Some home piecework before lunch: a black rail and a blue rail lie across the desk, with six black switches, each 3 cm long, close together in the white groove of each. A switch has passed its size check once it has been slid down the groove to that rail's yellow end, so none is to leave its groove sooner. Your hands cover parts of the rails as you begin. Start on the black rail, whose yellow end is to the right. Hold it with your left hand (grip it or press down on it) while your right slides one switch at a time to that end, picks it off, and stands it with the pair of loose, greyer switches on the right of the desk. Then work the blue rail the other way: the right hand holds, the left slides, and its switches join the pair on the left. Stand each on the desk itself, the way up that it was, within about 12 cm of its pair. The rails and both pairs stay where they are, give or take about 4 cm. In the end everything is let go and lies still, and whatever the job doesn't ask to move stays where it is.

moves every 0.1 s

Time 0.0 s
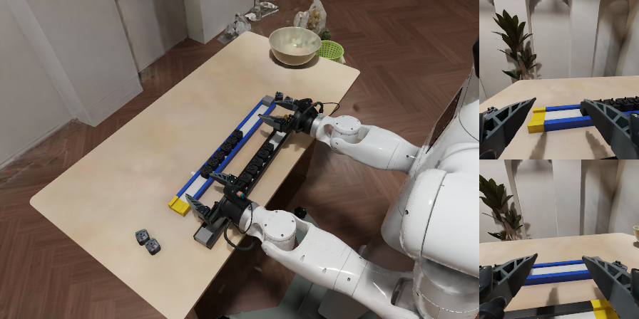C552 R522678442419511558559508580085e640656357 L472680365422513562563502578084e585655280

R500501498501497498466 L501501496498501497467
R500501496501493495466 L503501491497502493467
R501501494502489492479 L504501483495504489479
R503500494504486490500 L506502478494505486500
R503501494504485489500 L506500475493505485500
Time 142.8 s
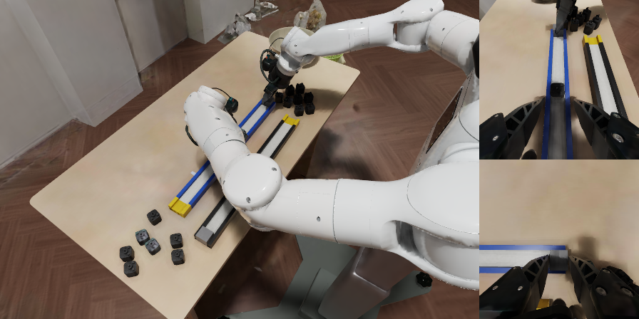C552 R525694472469593520554500584033e616603438 L495687419526585546584503447051e509615318

L498498500
L499498500
hold
L498500500
hold
hold
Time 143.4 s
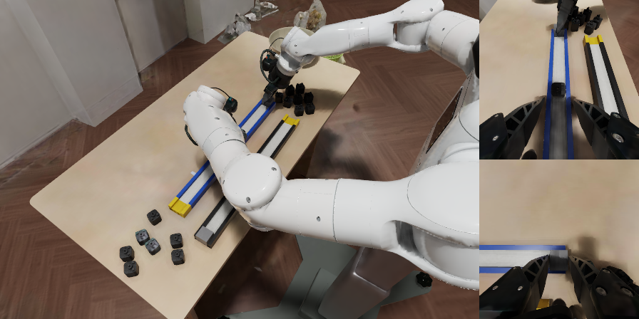C552 R525694472469593520554500584033e616603438 L494687419526585546585503447051e509615318

hold
hold
L504506506
L507513512
L509518513
L509519512
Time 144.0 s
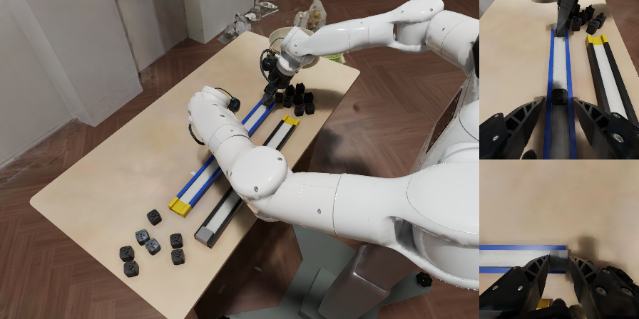C552 R525694472469593520554500584033e616603438 L497691424525585547584504447051e512615324

L506513507
L504507502
L501503499500500500472
L501503499500500499472
L501502499500500499483
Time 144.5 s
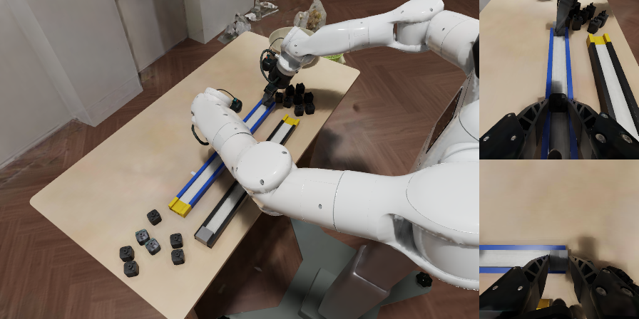C552 R525694472469593520554500584033e616603438 L498693425526584547584504446030e514616327

L500502498499500500493
L500502498499500500493
L500502498499500500493
L499501497499500500470
L498499496
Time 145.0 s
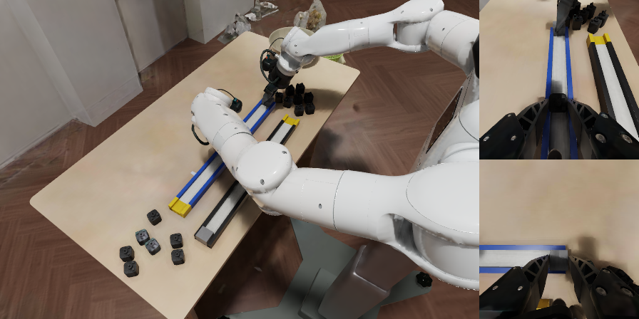C552 R525695472469593520554500584033e616603438 L498693425526585546584504446030e514616326

L492499485
L485499476
L480500470
L481500470
L480500469
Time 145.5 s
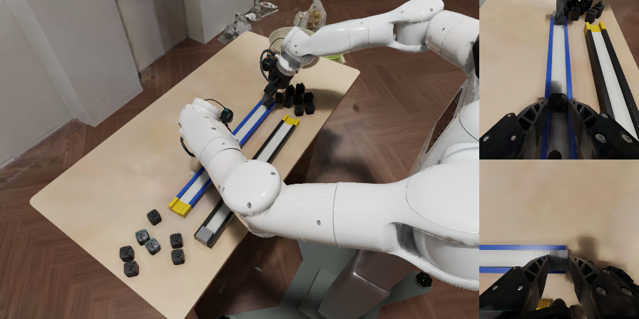C552 R525695472469593520554500584033e616603438 L490693413526585546584503446031e508616315

L480500469
L480500469
L480499469
L479500469
L479500469
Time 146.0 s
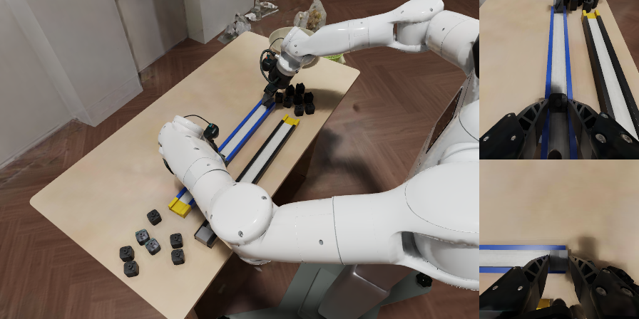C552 R525695472469593520554500584033e616603438 L482693399526585546584503446030e504616304

L480500469
L480500468
L479500468e499502480
L479500468e499503482
L479500469
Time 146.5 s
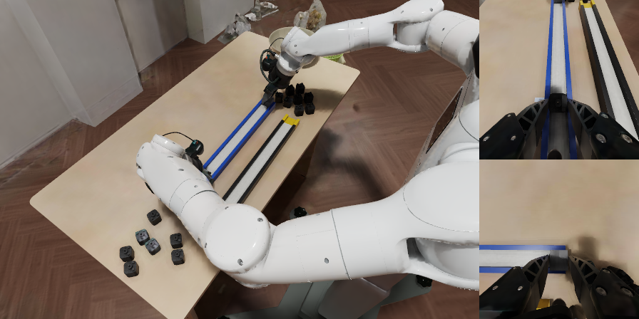C552 R525694472469593520554500584033e616603438 L471693382526585546584503446031e503615294

L479500468
L478500468
L479500468
L478500467
L478500467
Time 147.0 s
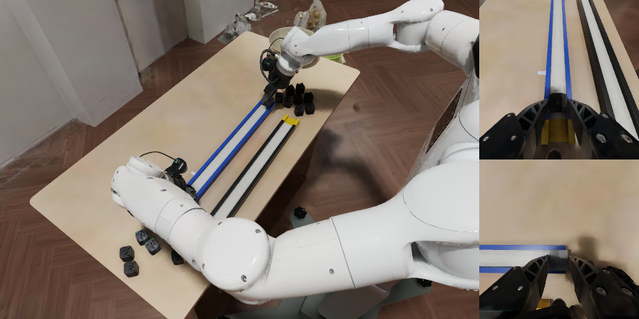C552 R525694472469593520554500584033e616603438 L462693367527585546584503445031e502614288

L479500470
L481500473
L487500482
L493494491
L496488496
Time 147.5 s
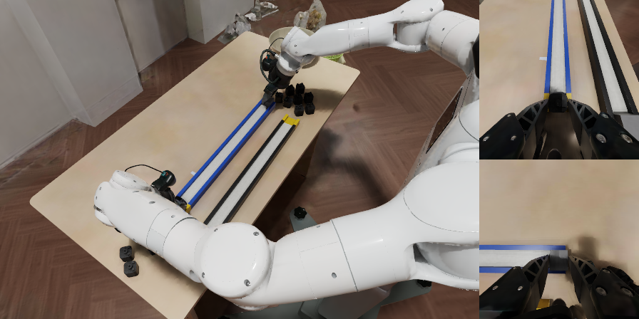C552 R525694472469593520554500584033e616603438 L456692358526585545584503446031e501613286

L498475500
L498466502
L497475503
L497489503
L500496502
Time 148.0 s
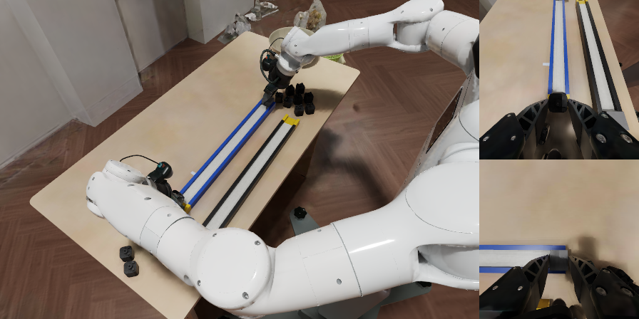C552 R525694472469593520554500584033e616603438 L456684358526585545584503446031e501610282

L500497502
L499497502
L499497501
L499497501
L499498501
hold
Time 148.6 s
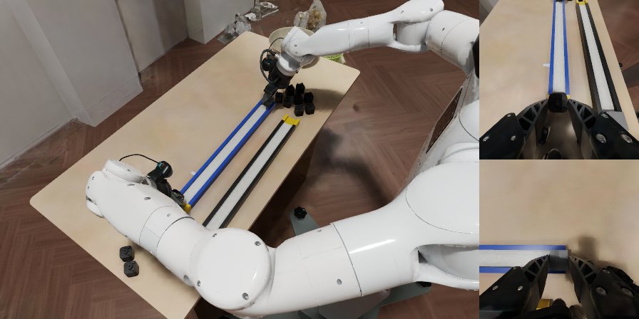C552 R525694472469593520554500584033e616603438 L456683358526585546584503446031e501609281

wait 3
L500500498500496500490
L499500495500493500490
L499502489500487500490
L499502486500483499490
L501503483500483499490
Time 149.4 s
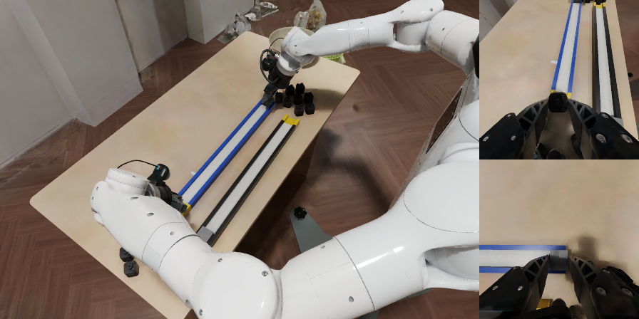C552 R525694472469593520554500584033e616603438 L455682356517585550593504462031e502609273

L500503484499482500490
L501504484499482500490
L501504485500483500490
L501505485499483499490
L501505486499482499490
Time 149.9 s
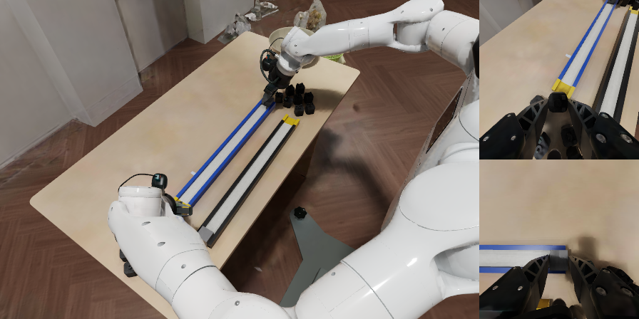C552 R525694472469593520554500584033e616603438 L453683349500585553600504495031e507609260

L501505488500482500490
L502507488499483500490
L502513487499488499490
L502517486499492499490
L501520489499496499490
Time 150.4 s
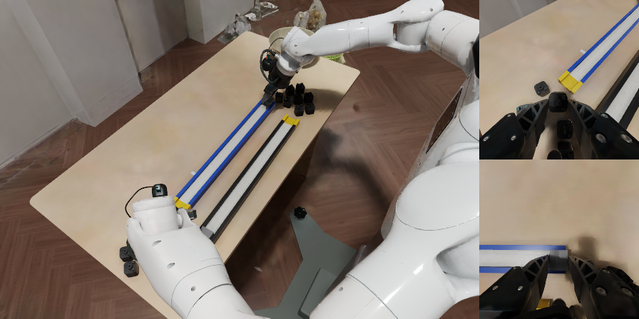C552 R525694472469593520554500584033e616603438 L452687344486585551598504521031e511610253

L502519495
L502517498
L503515499
L502513499
L502511498
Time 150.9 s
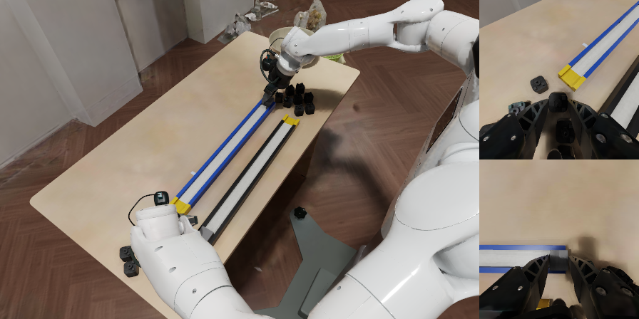C552 R525694472469593520554500584033e616603438 L452693343486585551598503522031e511612254

L502510498
L501511498
L502511499
L502509499
L502506499
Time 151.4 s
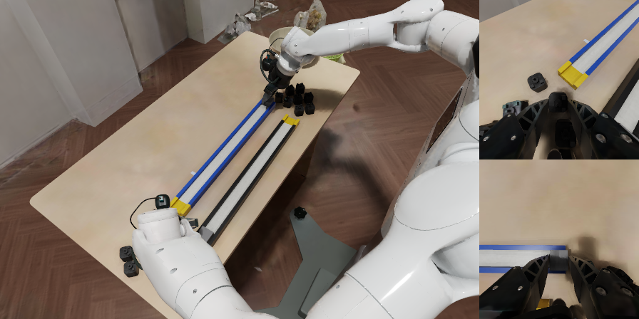C552 R525694472469593520554500584033e616603438 L452696343486585551598503522031e511613255

L502504499
L502503499
L502503499
L501503499
hold
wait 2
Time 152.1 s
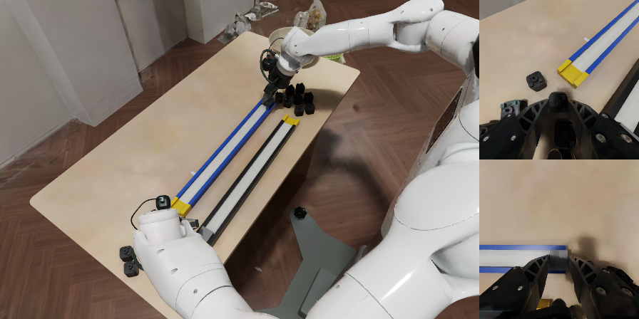C552 R525694472469593520554500584033e616603438 L453696343486585551598503522031e511613255

R500499500500500500514 L500500500500500500514
R500498500500500500510 L500499500500500500513
R499487500500500500507 L500488500500500500511
R499477498 L500477500
R497463499500499501509 L497460500501500501509
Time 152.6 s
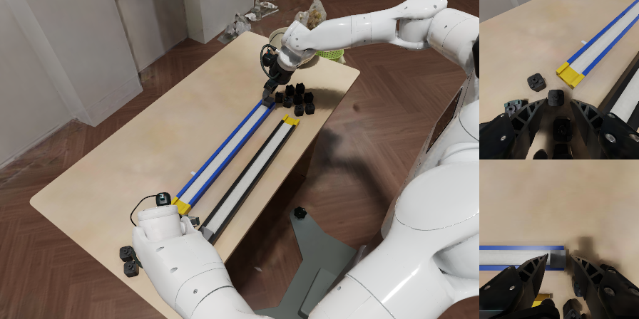C552 R525690473469593521554499584043e617601438 L454693343487585550598503521042e511612254

R498454499499499501509 L497450501501500501509
R497455500500500501505 L496452501501500501506
R497460500 L497458501
R498478498e503485502 L497475500
R498492499e501490501 L497489501
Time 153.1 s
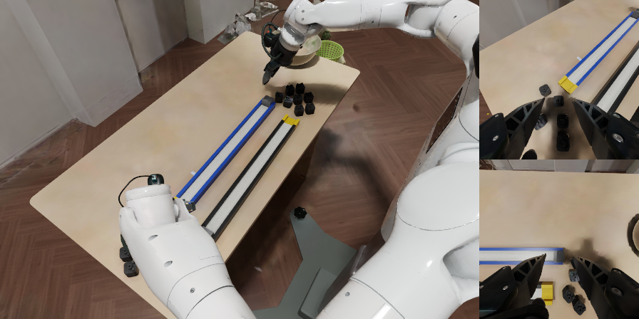C552 R525672473469593521554500584051e620594440 L453675343486585551598503521050e511605250

L499497500
R499499498 L499497500
R499500498 L499497500
R499501498 L499497500
R500501498 L499498500
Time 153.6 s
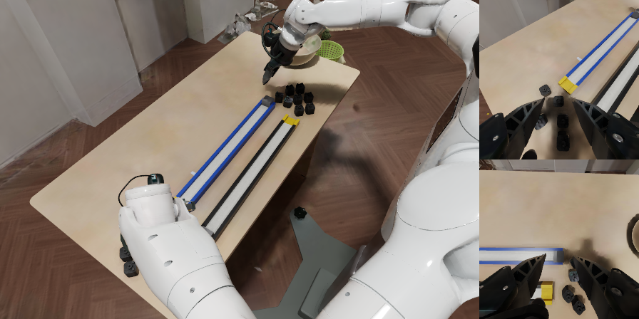C552 R525672473469593521554499584051e620593440 L453675343486585551598503521050e511605250

hold
hold
hold
hold
hold
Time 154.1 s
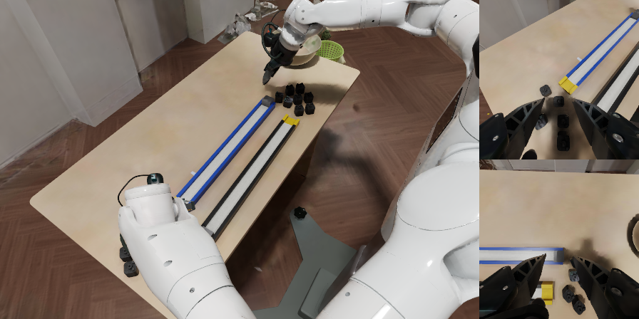C552 R525672473469593521554499584051e620593440 L453674343486585551598503521050e511605250

hold
hold
hold
hold
hold
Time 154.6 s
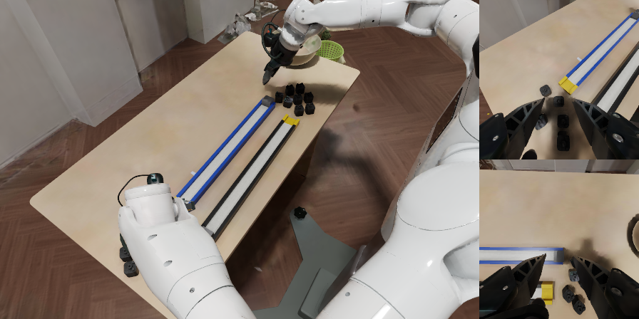C552 R525672473469593521554499584051e620593440 L453674343486585551598503521051e511605250

done
